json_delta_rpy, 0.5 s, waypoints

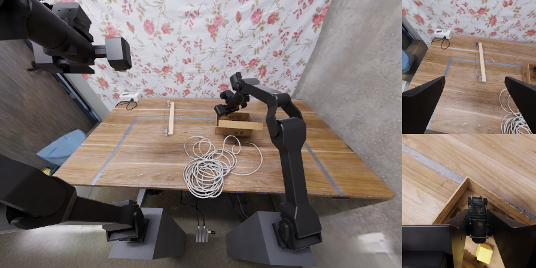R 554 -100 94, 40 24 -88, 51 -86 0, 22. L 316 300 416, 73 10 -67, 14 -99 0, 85. Camera -48 24 543, 69 3 -72, 3 -100 -1

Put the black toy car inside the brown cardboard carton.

{"right": {"position": {"x": 0.2, "y": 2.3, "z": -32.1}, "rotation": {"roll": -0.5, "pitch": 1.0, "yaw": 0.4}, "grip": 0.00}, "left": {"position": {"x": -0.1, "y": -0.1, "z": 0.1}, "rotation": {"roll": 0.0, "pitch": 0.0, "yaw": -0.1}, "grip": 1.00}}
